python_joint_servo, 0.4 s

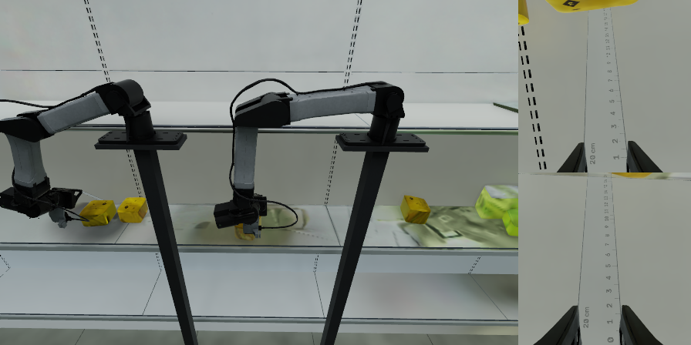R joints 93 186 100 -17 65 -79, 133 27 -293, 91 -4 -41, 2 100 -5, 27. L joints 85 199 127 -5 72 -99, 198 726 -307, 95 -1 -30, 4 100 8, 27. Camera -614 -1 255, 87 1 -50, 1 -100 0
right.servo_j([1.630, 3.251, 1.752, -0.298, 1.142, -1.386])
right.gripper.move(0.027)
left.servo_j([1.481, 3.472, 2.212, -0.082, 1.253, -1.726])
left.gripper.move(0.027)

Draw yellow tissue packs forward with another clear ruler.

right.servo_j([1.644, 3.215, 1.745, -0.309, 1.115, -1.371])
right.gripper.move(0.016)
left.servo_j([1.575, 3.403, 2.239, -0.405, 1.155, -1.540])
left.gripper.move(0.015)
